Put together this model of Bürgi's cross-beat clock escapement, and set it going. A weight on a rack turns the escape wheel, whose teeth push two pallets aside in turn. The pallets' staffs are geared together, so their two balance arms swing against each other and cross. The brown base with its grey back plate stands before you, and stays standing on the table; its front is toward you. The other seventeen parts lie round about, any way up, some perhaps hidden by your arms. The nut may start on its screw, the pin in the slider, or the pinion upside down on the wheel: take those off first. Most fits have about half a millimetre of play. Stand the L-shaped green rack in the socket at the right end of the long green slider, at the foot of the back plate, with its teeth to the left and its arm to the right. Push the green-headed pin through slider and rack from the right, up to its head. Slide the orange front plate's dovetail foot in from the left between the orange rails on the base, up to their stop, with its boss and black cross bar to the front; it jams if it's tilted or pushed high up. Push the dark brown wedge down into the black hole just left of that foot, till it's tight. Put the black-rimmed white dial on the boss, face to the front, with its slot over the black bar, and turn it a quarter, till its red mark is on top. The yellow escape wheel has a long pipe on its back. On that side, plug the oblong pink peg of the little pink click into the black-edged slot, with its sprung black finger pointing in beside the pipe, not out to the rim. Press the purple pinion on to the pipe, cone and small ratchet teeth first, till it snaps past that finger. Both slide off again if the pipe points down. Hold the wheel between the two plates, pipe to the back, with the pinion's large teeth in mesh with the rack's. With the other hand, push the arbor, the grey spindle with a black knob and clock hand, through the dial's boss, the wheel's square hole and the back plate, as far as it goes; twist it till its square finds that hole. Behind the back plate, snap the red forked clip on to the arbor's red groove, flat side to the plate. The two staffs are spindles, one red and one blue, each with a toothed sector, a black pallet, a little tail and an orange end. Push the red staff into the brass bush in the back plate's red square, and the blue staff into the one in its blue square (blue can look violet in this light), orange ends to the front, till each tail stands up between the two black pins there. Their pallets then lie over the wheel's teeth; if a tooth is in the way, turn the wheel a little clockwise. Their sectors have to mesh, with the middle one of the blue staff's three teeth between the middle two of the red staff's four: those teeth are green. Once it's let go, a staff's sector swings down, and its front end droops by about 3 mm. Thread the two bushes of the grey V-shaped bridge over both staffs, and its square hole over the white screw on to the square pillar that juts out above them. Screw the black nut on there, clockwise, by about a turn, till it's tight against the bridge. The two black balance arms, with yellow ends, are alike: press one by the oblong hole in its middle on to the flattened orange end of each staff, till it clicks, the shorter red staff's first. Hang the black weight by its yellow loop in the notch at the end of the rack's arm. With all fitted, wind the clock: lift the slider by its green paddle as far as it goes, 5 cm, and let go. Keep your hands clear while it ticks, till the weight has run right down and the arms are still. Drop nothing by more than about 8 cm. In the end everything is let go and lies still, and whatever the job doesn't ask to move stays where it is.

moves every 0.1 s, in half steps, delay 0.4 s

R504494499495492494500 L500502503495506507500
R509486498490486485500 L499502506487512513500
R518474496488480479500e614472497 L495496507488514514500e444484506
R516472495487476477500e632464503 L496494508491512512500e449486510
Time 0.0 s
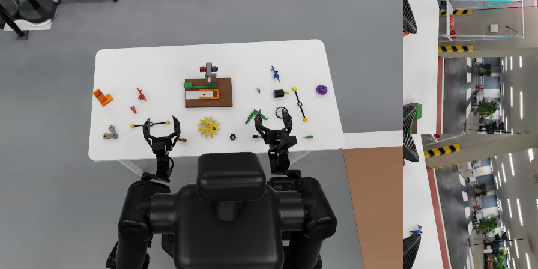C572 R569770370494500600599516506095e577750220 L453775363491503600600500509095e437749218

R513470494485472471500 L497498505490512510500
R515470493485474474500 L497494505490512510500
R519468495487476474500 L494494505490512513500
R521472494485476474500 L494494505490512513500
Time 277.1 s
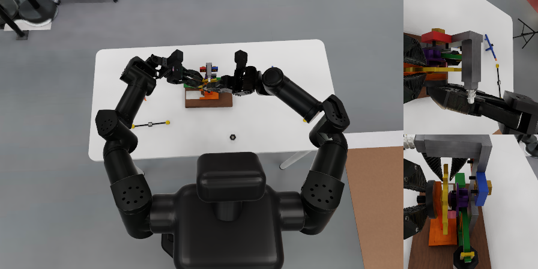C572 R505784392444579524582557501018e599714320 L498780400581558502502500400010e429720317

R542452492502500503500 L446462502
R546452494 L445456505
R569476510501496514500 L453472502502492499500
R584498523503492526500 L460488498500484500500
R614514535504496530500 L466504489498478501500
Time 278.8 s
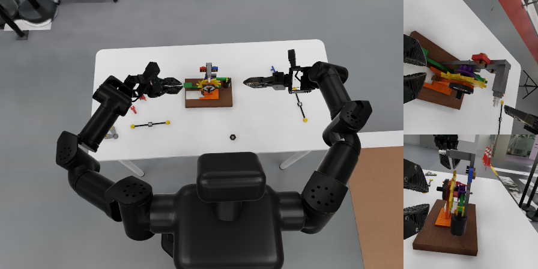C572 R544772394408536514538591515018e605708319 L473778393573559536545498411010e398718292

Re495500504 L470514485500476500500e483502460
L469514484498474501500
L468512485498474501500
L468512485498474501500
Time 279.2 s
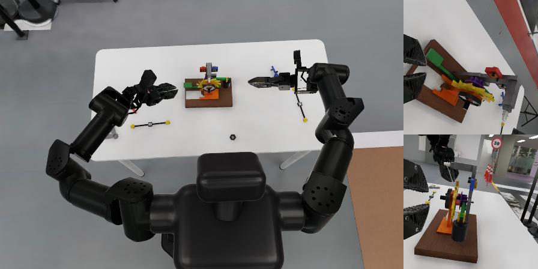C572 R547770393405529512531594517018e601709321 L467780391564559548561498421010e393717284

L468514485500474503500
L469512484501474502500
L470512485500476500500
L469512486498476501500
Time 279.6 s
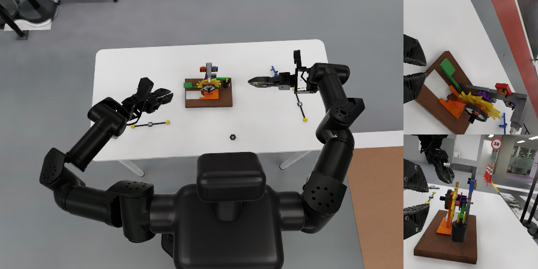C572 R547769393405529512530594517018e601708321 L460783387553560559576497435010e390716277

L469510486498474501500
L469512486500474500500
L468514485500474500500
L466514483498474501500
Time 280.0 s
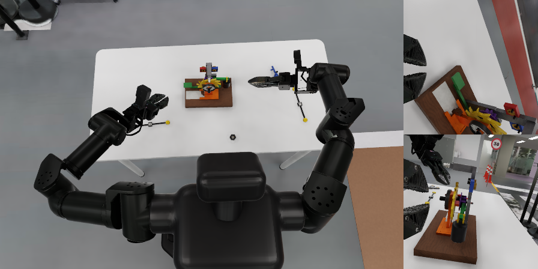C572 R547769393405529512530594517018e601708321 L454786384541561568587497451010e388715271

L469512484498474501500
L470510485498474501500
L470512485498476501500
L469512486500476500500
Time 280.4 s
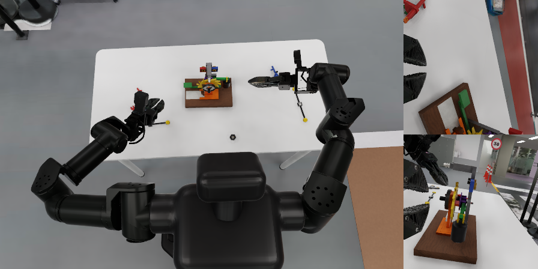C572 R547769393405529512531594517018e601708321 L448789381526561574595497469010e387714268

L466512486500474500500
L468514485498472501500
L470514485498472501500e509524485
L472512484500474500500
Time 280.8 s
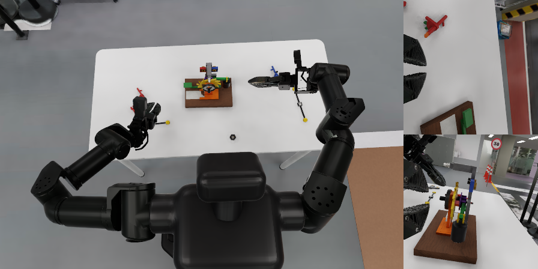C572 R547769393405529512531594517018e601708321 L442791378512562578599497487010e387715266

L470510485500474500500
L472512487498476501500
L472512487500476500500
L466512486500474500500
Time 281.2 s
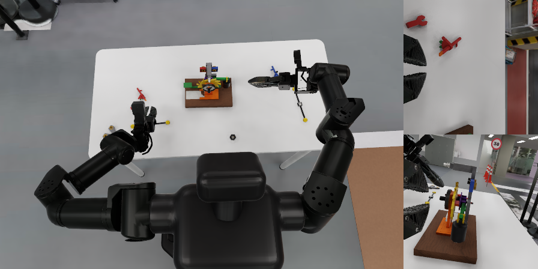C572 R547769393405529512531594517018e601708321 L435794375495563578600498507010e388718264

L466514486498474501500
L470512488498476501500
L471510489500476500500
L471510489500476500500
